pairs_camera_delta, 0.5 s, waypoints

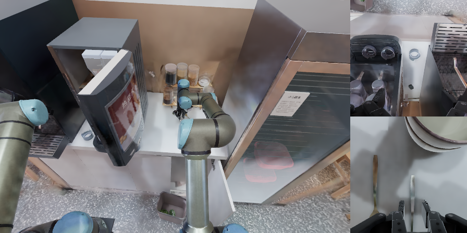R 46 5 1260, -3 69 73, -84 37 -39, 30. L -574 -17 712, 0 22 98, -100 -5 1, 88. Camera 969, 3 -68 -73

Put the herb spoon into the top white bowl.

R: position x=-1 y=+27 z=+23 rotation rx=+0.1 ry=-1.1 rz=-1.2 grip=+1 | L: position x=+0 y=+0 z=+0
